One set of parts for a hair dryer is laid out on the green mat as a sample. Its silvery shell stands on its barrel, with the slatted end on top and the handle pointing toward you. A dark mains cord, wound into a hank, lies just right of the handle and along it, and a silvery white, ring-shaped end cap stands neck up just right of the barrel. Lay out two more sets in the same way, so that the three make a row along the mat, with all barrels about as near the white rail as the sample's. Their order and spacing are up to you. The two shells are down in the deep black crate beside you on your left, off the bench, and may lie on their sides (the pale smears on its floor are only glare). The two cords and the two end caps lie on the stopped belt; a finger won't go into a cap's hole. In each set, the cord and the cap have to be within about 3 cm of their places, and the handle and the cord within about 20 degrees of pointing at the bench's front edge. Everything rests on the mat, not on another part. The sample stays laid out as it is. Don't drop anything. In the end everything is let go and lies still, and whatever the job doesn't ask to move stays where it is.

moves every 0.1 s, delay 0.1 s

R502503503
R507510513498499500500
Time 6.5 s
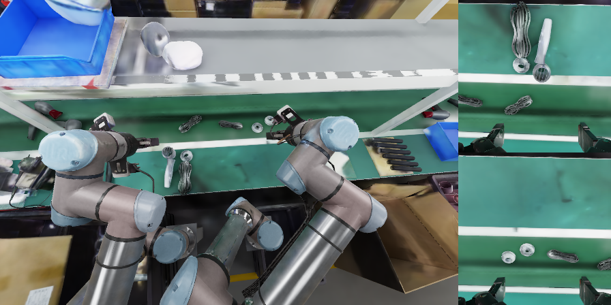C566 R561641332496587550401501489088 L429641319497587550401503490087

R515522528496497500500
R522539546493496500500
R526559563491494500500
R527580577489493500500
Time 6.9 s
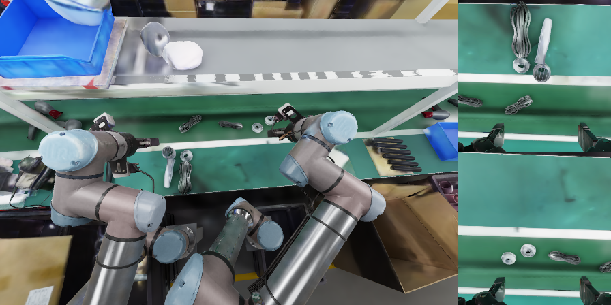C566 R564645337495588547401501488088 L429641319497587550401503490087

R523601587487491500500
R516585569490493500500
R508599570489492499500
R500613568488492499500
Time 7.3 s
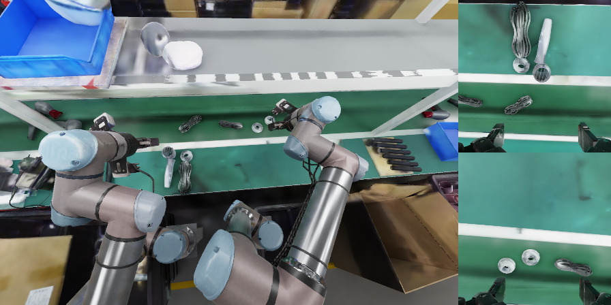C566 R570665356492592538402499481088 L429641319497587550401503490087

R497592553491493499500
R491607552490493498500
R484615548489492498500
R486593536491494498500
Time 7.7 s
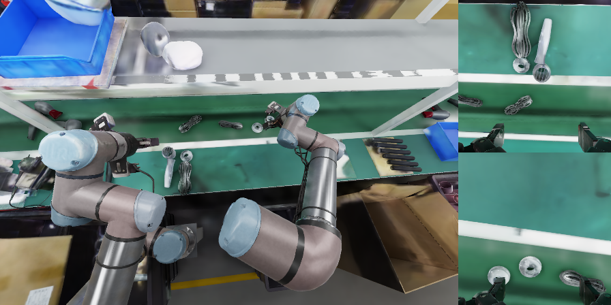C566 R570689370491595530403498475088 L429641319497587550401503490087

R481600532491494498500
R479597526492494497500
R478592520493494497500
R481575514494495498500
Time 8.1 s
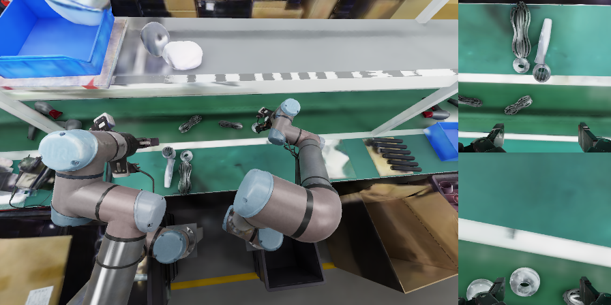C566 R566712379491597522404498470088 L429641319497587550401503490087

R486552508496497498500
R492531504497498499500
R495517502
R498508501
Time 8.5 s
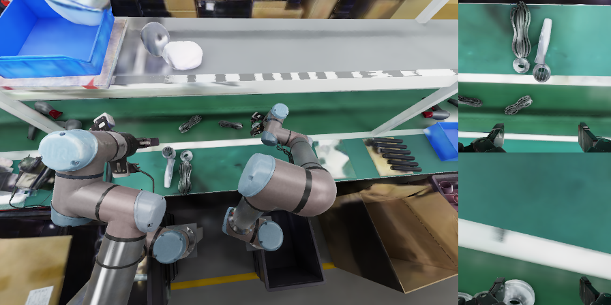C566 R563727381492598518405498467088 L429641319497587550401503490087

R499504501
hold
hold
hold
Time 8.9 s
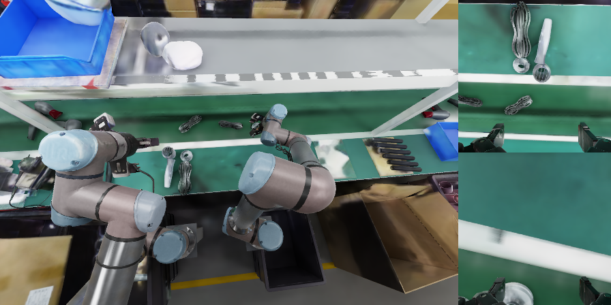C566 R562728381492598517406498467088 L429641319497587550401503490087

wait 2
R501501505
R505504520496500499500
R509509539492499497500
R511516557488499495500
R511521568486498493500
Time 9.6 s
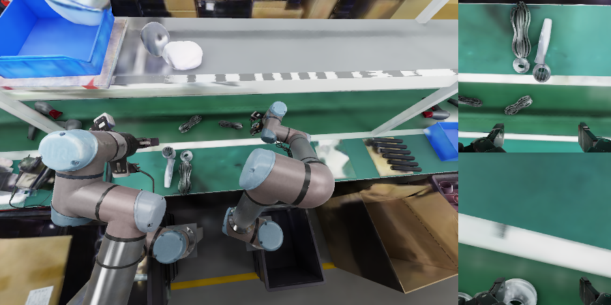C566 R563729386493599515406498467088 L429641319497587550401503490087

R509524567486498493500
R506522556488498494500
R504516538491499496500
R502511522495499498500
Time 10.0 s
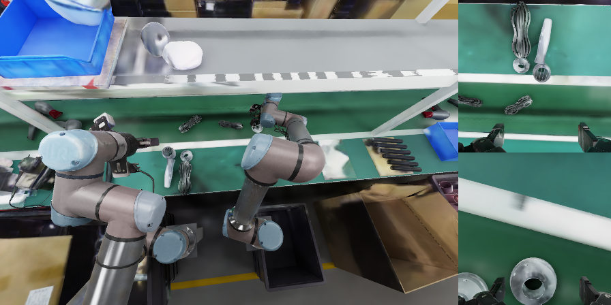C566 R566734400498600505406500466088 L429641319497587550401503490087

R501506511497500499500
R500503505
R500502502
hold
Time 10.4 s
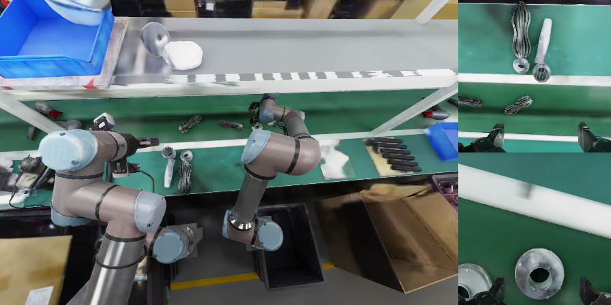C566 R566736406500600500406500465088 L429641319497587550401503490087

hold
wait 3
R500511500
R500533501
R500544501
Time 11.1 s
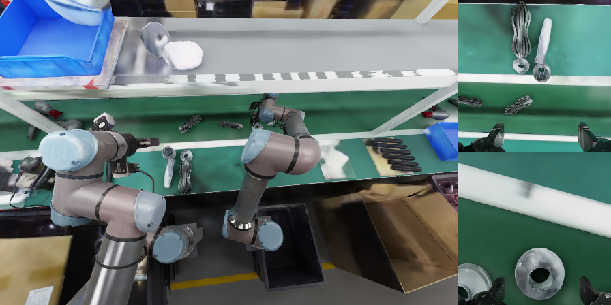C566 R566737406500600500406500465088 L429641319497587550401503490087

R500540501
R500529500
R500517500
R500509500
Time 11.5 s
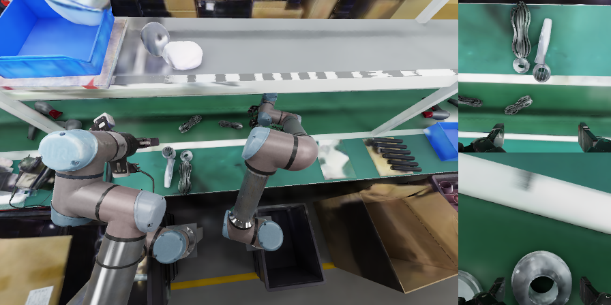C566 R566745406500600500406500465088 L429641319497587550401503490087

R500505500
R500503500
hold
hold
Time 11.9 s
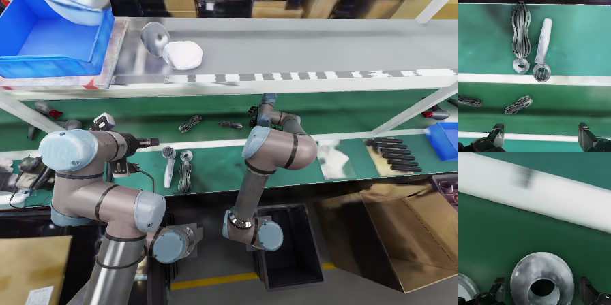C566 R566747406500600500406500465088 L429641319497587550401503490087

hold
hold
hold
R500499500500500500460
R500499500500500500460
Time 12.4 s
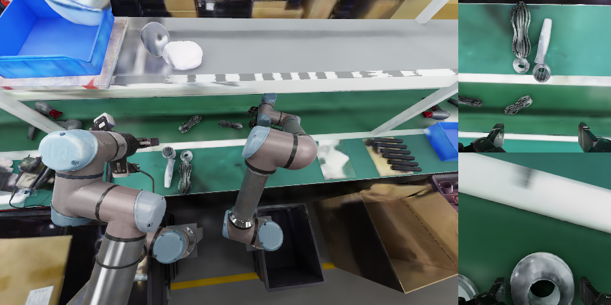C566 R566748406500600500406500465088 L429641319497587550401503490087

R500499500500500500460
hold
R500499500500500500460
R500499500500500500460
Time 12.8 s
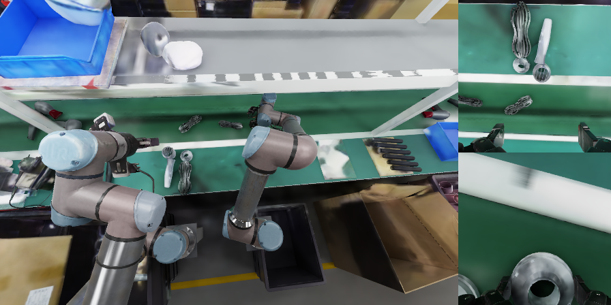C566 R566748406500600500406500465076 L429641319497587550401503490087

R500499500500500500460
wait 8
R499494499
R497488498
R496483496
R494480495
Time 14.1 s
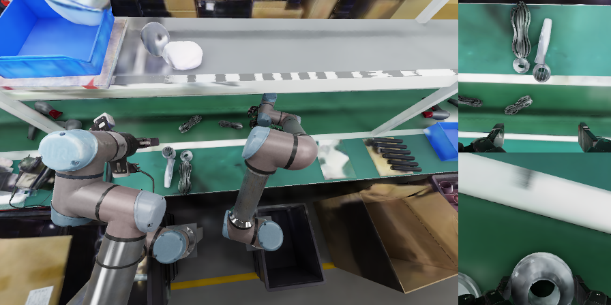C566 R566746406500600500406500465076 L429641319497587550401503490087

R495484495
R496489496
R498494497
R498498497
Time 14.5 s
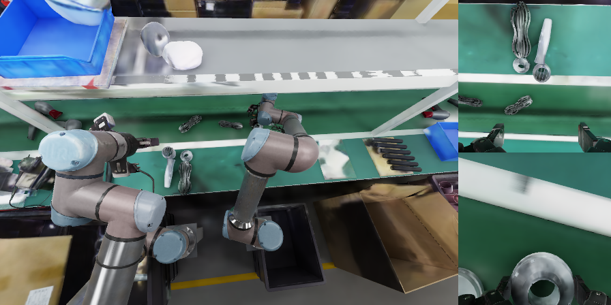C566 R565742406500600500406500465076 L429641319497587550401503490087

R499500498
R499501498
R499501499
hold
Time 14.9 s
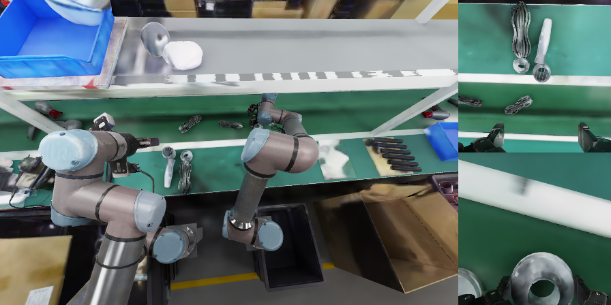C566 R565741405500600500406500465076 L429641319497587550401503490087

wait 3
R486496493500497500490
R448484472500488500490
R402470439500476500490
R409471443500478500490
R381464413500470500490
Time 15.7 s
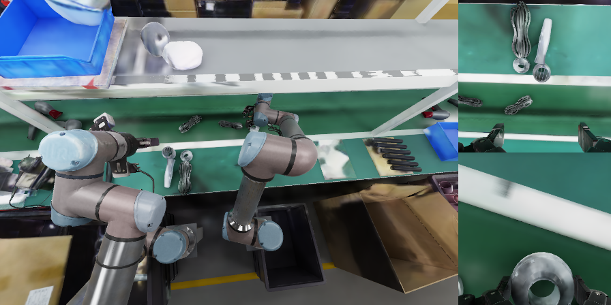C566 R554739399500600500409500458076 L429641319497587550401503490087

R410473430500476500490
R397472405500471500490
R424479425501477500490
R422480412501475500490
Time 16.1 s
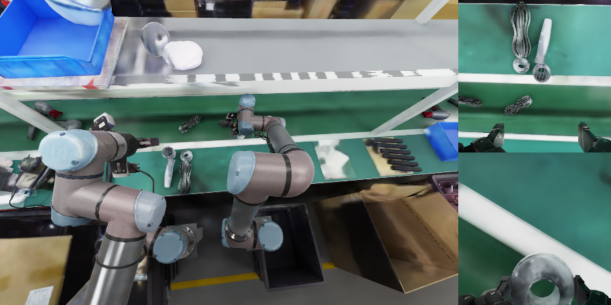C566 R529731381500600499421499439076 L429641319497587550401503490087

R436485421501478500490
R453489439500484500490
R470493459500489500490
R484496477500494500490
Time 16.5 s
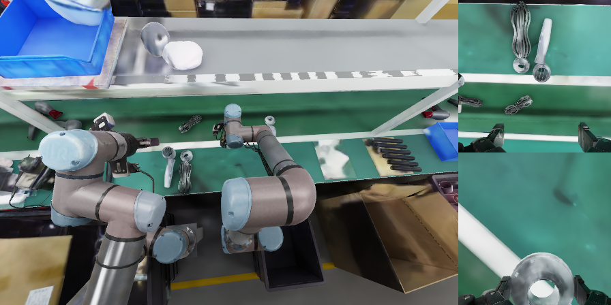C566 R514728364500600500432500427076 L429641319497587550401503490087

R493498489500497500490
R497499495
R499500498
hold
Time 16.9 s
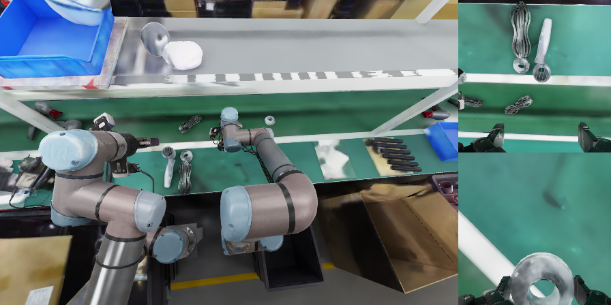C566 R510727358500600500436500423076 L429641319497587550401503490087

hold
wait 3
R498512500
R491540495
R485566488
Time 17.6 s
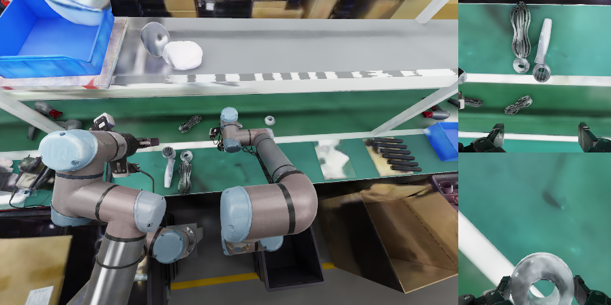C566 R510727358500600500436500423076 L429641319497587550401503490087

R483573484
R487559486
R491539489
R495522493
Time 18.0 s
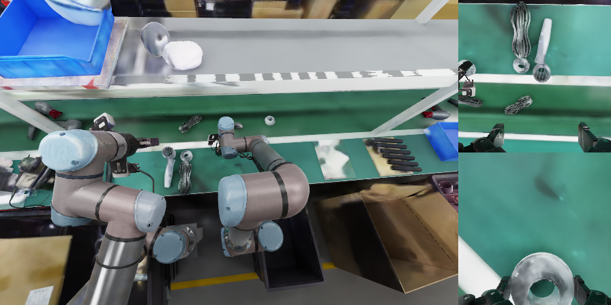C566 R507742356500600500436500423076 L429641319497587550401503490087

R497511496
R499506498
R499503498
R500502499
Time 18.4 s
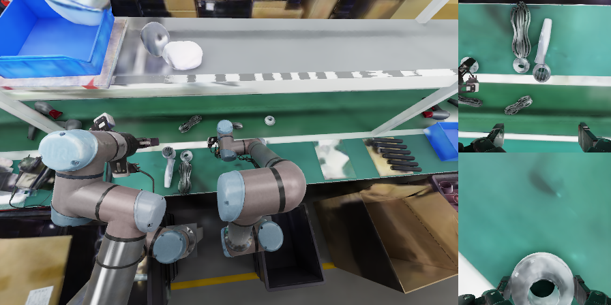C566 R506746355500600500436500423076 L429641319497587550401503490087

hold
hold
hold
hold
R500499500500500500514
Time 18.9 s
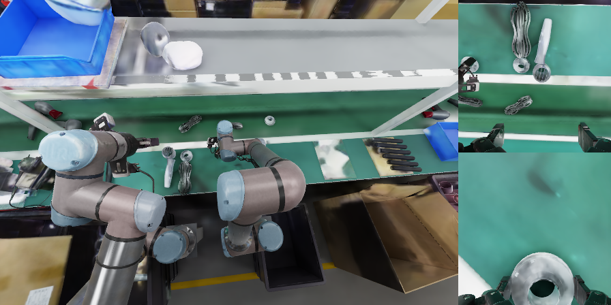C566 R506746354500600500436500423076 L429641319497587550401503490087

R500499500500500500512
R500499500500500500512
R500499501500500500512
R500499501500500500508
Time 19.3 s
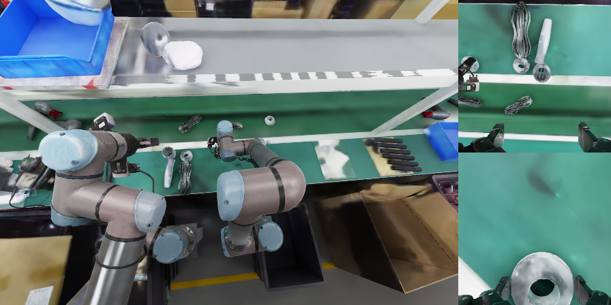C566 R506747354500600499436499423083 L429641319497587550401503490087

hold
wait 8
R500494500
R500488500
R500482500
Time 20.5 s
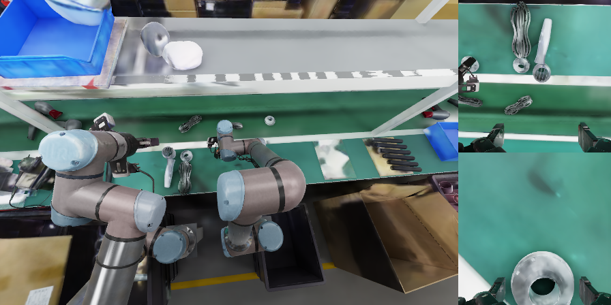C566 R506746354500600500436499423087 L429641319497587550401503490087

R500478500
R500476500
R500481500
R500487500
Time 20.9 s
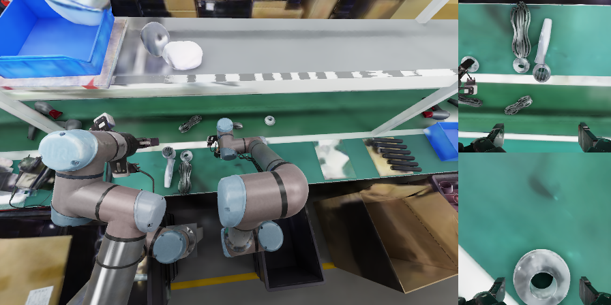C566 R506741354500600500436499423087 L429641319497587550401503490087

R500492500
R500496500
hold
hold
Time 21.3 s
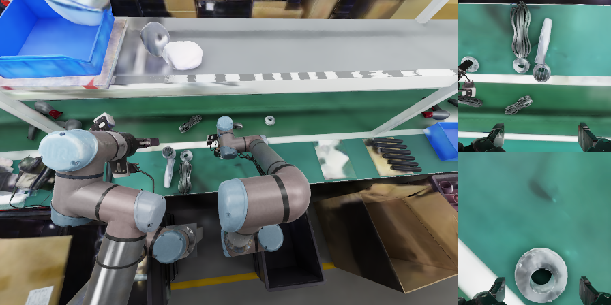C566 R506739354500600500436499423087 L429641319497587550401503490087

hold
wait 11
R504499507500501500500
R515497528500504500500
R535494558500509500500
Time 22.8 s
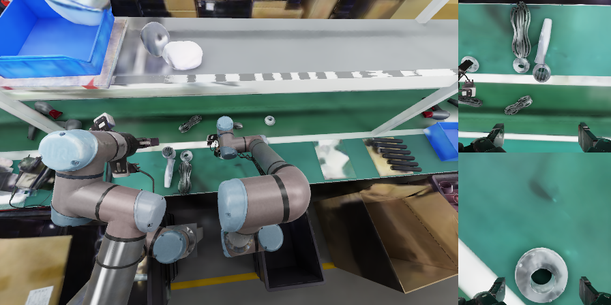C566 R506739355500600499436499423087 L429641319497587550401503490087

R560491591501515500500
R589490618501520500500
R578492599501517500500
R601493609500520500500
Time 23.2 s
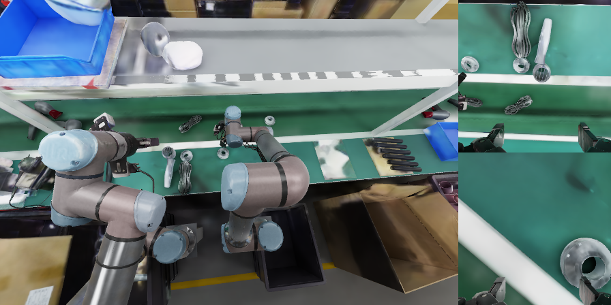C566 R515737369500600500430500429087 L429641319497587550401503490087

R578495578500515500500
R603496588500518500500
R580497565500514500500
R607498574500518500500
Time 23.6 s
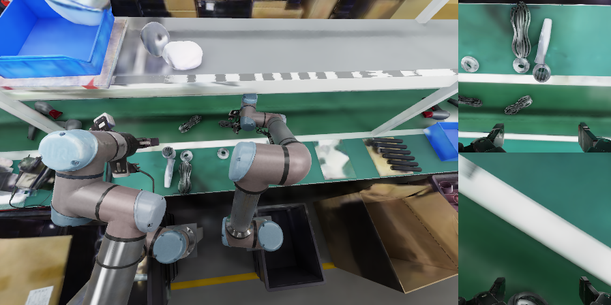C566 R536736393500600500420500440087 L429641319497587550401503490087

R626499574500520500500
R605500559500516500500
R614501554500517500500
R606502544500515500500
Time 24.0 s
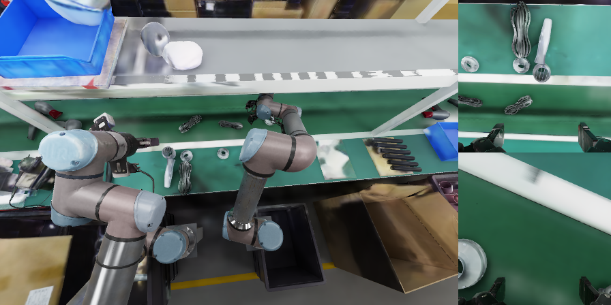C566 R565736412500600500411500454087 L429641319497587550401503490087

R590502534500513500500
R565501523500509499500
R540501514500505499500
R522500507
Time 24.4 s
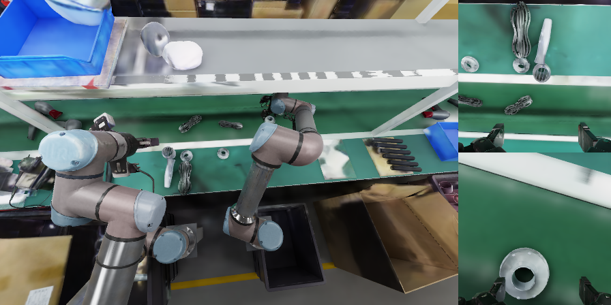C566 R585736420500600500407499463087 L429641319497587550401503490087

R511500504
R505499502
R503499501
hold
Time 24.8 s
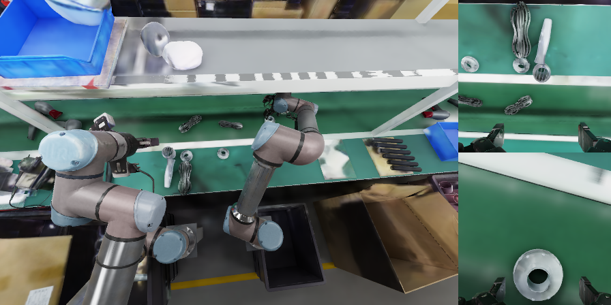C566 R590736421500600499406500465087 L429641319497587550401503490087

hold
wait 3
R499512501
R500534503
R500545503
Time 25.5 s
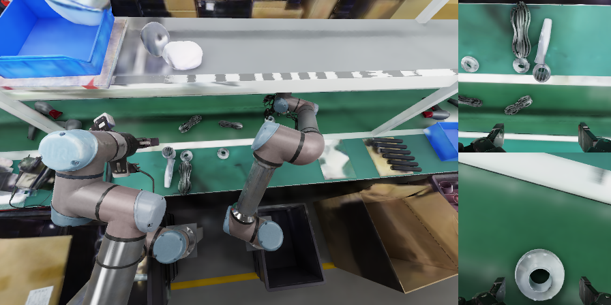C566 R591737422501600500406500465087 L429641319497587550401503490087

R500541502
R499530501
R499517500
R499509500
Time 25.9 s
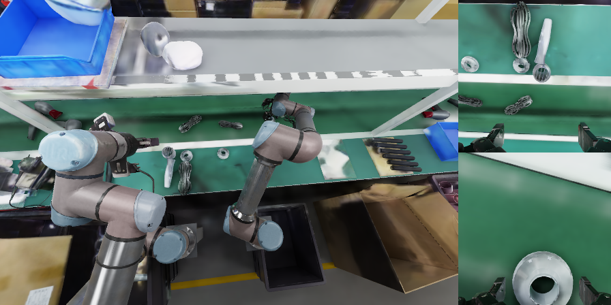C566 R591746422501600500406500465087 L429641319497587550401503490087

R499504500
hold
hold
R499497500
